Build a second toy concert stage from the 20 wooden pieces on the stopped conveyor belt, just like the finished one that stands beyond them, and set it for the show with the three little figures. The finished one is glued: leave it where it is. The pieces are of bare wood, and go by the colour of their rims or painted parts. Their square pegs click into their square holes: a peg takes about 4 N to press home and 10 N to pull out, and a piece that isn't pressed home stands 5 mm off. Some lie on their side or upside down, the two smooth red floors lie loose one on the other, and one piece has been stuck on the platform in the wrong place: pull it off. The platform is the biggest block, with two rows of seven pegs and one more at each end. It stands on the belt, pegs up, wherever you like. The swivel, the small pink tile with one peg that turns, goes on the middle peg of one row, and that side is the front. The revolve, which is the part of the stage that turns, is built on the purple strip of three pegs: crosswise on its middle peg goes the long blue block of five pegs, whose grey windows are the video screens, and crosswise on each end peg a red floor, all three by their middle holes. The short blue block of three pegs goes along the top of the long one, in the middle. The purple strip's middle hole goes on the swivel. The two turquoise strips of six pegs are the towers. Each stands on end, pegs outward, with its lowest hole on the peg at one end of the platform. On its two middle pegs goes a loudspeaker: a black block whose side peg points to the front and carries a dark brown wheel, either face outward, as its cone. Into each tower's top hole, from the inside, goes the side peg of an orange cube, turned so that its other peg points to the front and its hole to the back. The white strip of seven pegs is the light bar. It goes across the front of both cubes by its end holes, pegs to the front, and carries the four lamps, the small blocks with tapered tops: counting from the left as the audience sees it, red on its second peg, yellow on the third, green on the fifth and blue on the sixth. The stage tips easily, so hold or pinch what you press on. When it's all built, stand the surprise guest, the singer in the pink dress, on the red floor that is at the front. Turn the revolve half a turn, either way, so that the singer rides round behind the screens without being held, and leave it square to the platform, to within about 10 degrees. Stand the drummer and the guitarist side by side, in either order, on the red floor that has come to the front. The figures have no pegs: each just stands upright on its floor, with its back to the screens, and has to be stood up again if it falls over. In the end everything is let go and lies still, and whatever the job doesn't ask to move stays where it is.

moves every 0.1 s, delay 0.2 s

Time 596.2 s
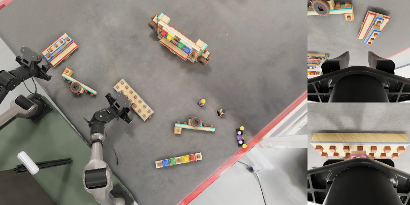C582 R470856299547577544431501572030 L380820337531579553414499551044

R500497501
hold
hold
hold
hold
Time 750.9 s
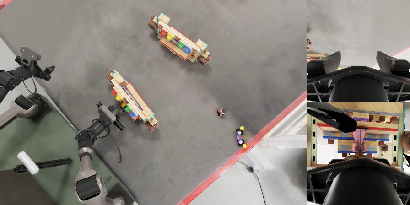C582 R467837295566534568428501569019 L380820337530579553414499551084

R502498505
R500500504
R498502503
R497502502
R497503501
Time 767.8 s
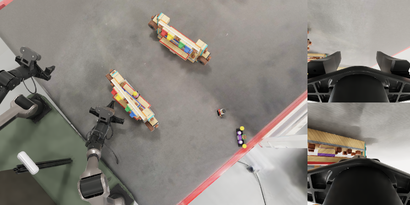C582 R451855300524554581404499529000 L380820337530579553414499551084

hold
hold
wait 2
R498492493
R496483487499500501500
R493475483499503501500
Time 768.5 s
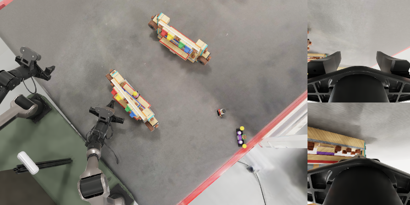C582 R451853300524553581404499529000 L380820337530579553414499551084

R490474482499506501500
R490495486498512501500
R491513492498517501500
R496527497497516501500
R502537499496514500500
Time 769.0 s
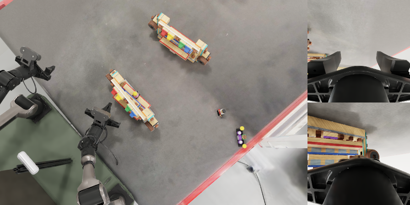C582 R449844295534551579409497541000 L380820337530579553414499551084

R508532504497507499500
R512523508498502499500
R508514512
R503509514
R498508514498497500500
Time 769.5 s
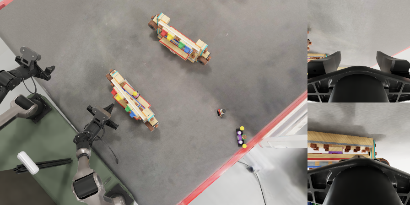C582 R453852296546552572416499554000 L380820337530579553414499551084

R496509512497497500500
R496509511497497500500
R497510509497497500500
R497510508497497500500
R497510507497497500500
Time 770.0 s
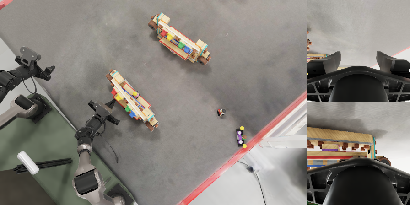C582 R453852301546551573416498554000 L380820337530579553414499551084

R497510505497497501500
R497509503497497501500
R495509499497497501500
R493509496497497500500
R493509496498497500500
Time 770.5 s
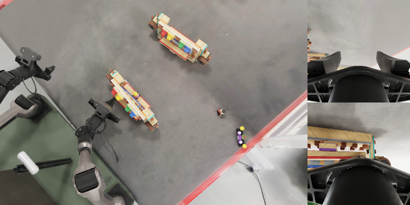C582 R453852303546552572416498555000 L380820337530579553414499551084

R491509494498497500500
R491508492498497500500
R492507494498497500500
R495506496
R496504497
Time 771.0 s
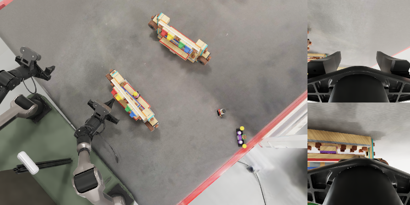C582 R452853301545552572416499554000 L380820337530579553414499551084

R496504497
R496504498
R496504498
R497503499
R497502499
R497501500
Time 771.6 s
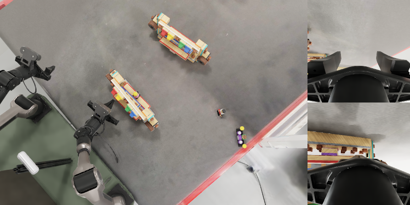C582 R452854300545553572416500554000 L380820337530579553414499551084

R497501501
R498500501
hold
hold
hold
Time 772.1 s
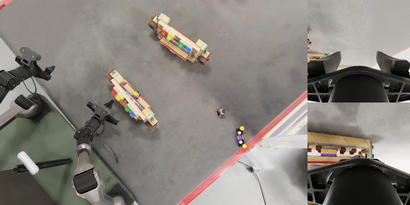C582 R451854300544553572415500552000 L380820337530579553414499551084

R497490494500500500536
R493480488500500500536
R491464487501500499525
R492453488502501498506
R499443499506503495500
R503437511509504493500
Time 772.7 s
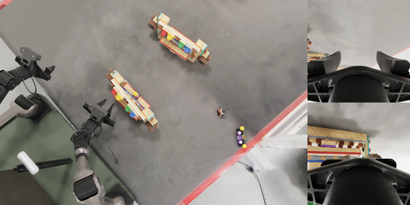C582 R447844297543552574414498551035 L380820337530579553414499551084

R507435517511505491500
R508436518511506490500
R510436519511509491500
R512435520512511491500
R524456520508511493500
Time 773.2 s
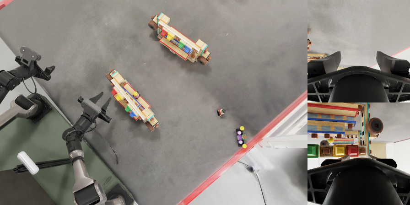C582 R449817303553535577418496557035 L380820337530579553414499551084

R534479519504510495500
R538494519501509497500
R540500517499507498500
R541501515499506498500
R542503514498505498500
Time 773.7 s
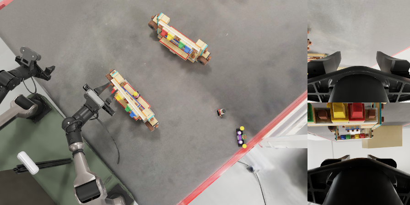C582 R461805309566527570429494570035 L380820337530579553414499551084

R541504514498503499500
R541505514499502500500
R541506514499502500500
R541506513499502500500
R541506512499501500500
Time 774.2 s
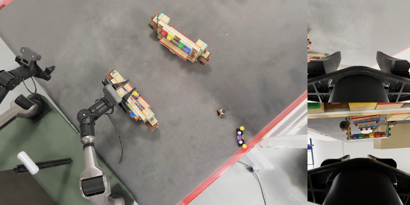C582 R480807311574528561438494578035 L380820337530579553414499551084

R541506511499501501500
R541505510500500500500
R541504509500500499500
R541504508501500499500
R541502507501500499500
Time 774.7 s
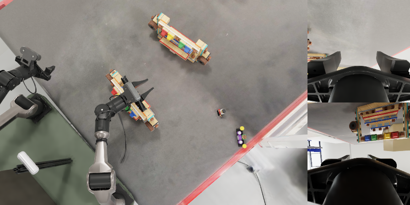C582 R498810312578531555444493583035 L380820337530579553414499551084

R542501506501500498500
R542500505501499498500
R542500503501499498500
R542501502502499498500
R542500501502499498500
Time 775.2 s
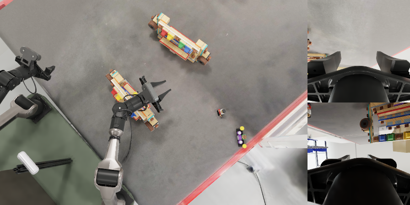C582 R517813311581530551449493586035 L380820337530579553414499551084

R541501499501499497500
R541501497501499497500
R541501496501500498500
R541502494501500498500
R540502492501500498500
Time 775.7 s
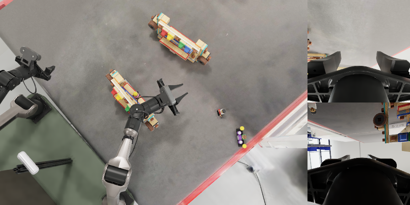C582 R535816307583528548452493588035 L380820337530579553414499551084

R540502490501500498500
R540503488501500499500
R539504486500501499500
R539504485
R538504483500501499500
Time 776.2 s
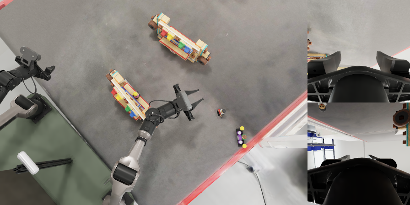C582 R551820301585528544456494589035 L380820337530579553414499551084

R537504482501502500500
R537504480501503500500
R536504479501503500500
R536504477501503499500
R535504476501503499500
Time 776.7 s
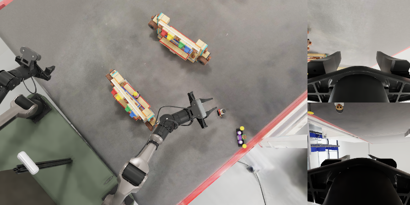C582 R566826293587529540460496591035 L380820337530579553414499551084

R534504474501503500500
R534505473500504500500
R533504472500504500500
R532504470501504499500
R532504469501505499500
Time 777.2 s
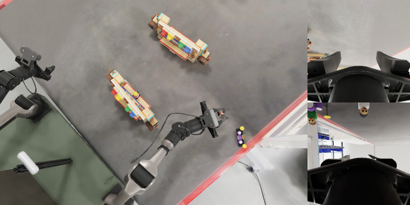C582 R580833282588532535464498593035 L380820337530579553414499551084

R531504468501505499500
R530506468501505500500
R527504470501505500500
R523500473502505499500
R520497477502505498500
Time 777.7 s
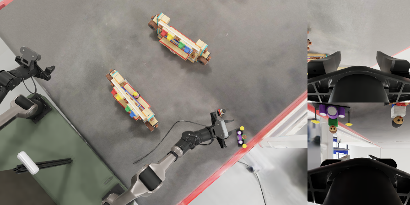C582 R591841270589534529469499595035 L380820337530579553414499551084

R514492485502504498500
R512491487503503498500
R511491488502503498500
R512491488502503498500
R511491488503503498500
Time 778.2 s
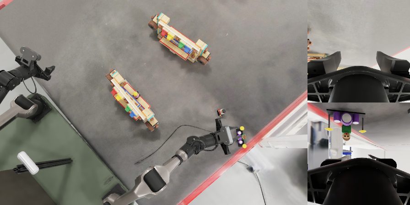C582 R595845264590535526472500596035 L380820337530579553414499551084

R511490489503503498500
R510489489503503498500
R510489490503503497500
R510489490502503497500
R509487492503503497500
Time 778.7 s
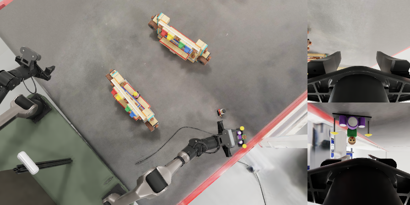C582 R597847261590536525473501596035 L380820337530579553414499551084

R507485493503503497500
R506483494503503497500
R506483494503503497500
R506483495503503497500
R506483495503503497500
R505485495502503497500
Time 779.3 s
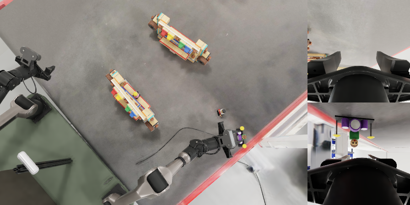C582 R598848261590536525473501596035 L380820337530579553414499551084

R503489495502502498500
R502491496
R501492498
R500494499
R500496500
